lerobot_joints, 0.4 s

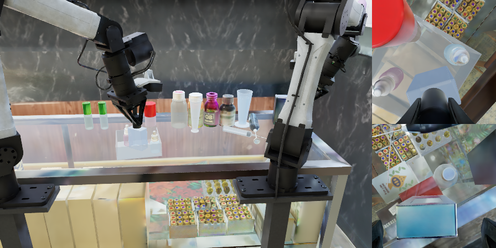R joints -43 107 90 -81 -24 -107, 281 -478 135, 19 38 -90, 89 -47 -1, 81. L joints -53 92 68 -50 1 -2, 204 35 104, 14 -22 -96, -78 -62 3, 23. Camera -561 -50 409, 92 -6 -39, -7 -100 0
{"right_j1.pos": -43.1, "right_j2.pos": 107.3, "right_j3.pos": 90.4, "right_j4.pos": -80.9, "right_j5.pos": -24.4, "right_j6.pos": -107.1, "right_grip.pos": 82, "left_j1.pos": -52.7, "left_j2.pos": 92.0, "left_j3.pos": 67.6, "left_j4.pos": -50.2, "left_j5.pos": 1.2, "left_j6.pos": -1.6, "left_grip.pos": 23}

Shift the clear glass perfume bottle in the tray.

{"right_j1.pos": -43.1, "right_j2.pos": 107.3, "right_j3.pos": 90.4, "right_j4.pos": -80.9, "right_j5.pos": -24.4, "right_j6.pos": -107.1, "right_grip.pos": 83, "left_j1.pos": -55.0, "left_j2.pos": 93.3, "left_j3.pos": 72.1, "left_j4.pos": -54.8, "left_j5.pos": -6.9, "left_j6.pos": -26.7, "left_grip.pos": 17}
